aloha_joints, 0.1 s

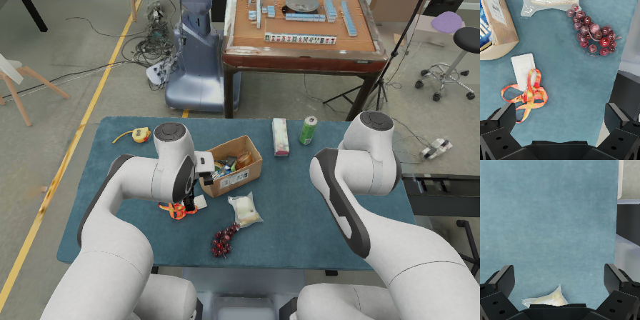R joints 0 -41 0 -152 -1 112 45, 334 -254 325, 1 -1 -100, -100 0 -1, 85. L joints -2 -43 -9 -160 -7 117 27, 310 188 280, 0 -1 -100, -97 -23 0, 85. Camera -86 26 1119, 54 1 -84, 5 -100 2
[-0.037, -0.748, -0.150, -2.788, -0.127, 2.050, 0.467, 1.00, -0.005, -0.712, -0.003, -2.659, -0.012, 1.958, 0.782, 1.00]

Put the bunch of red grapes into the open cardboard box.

[-0.065, -0.730, -0.299, -2.878, -0.242, 2.173, 0.184, 1.00, -0.005, -0.712, -0.003, -2.659, -0.012, 1.958, 0.782, 1.00]
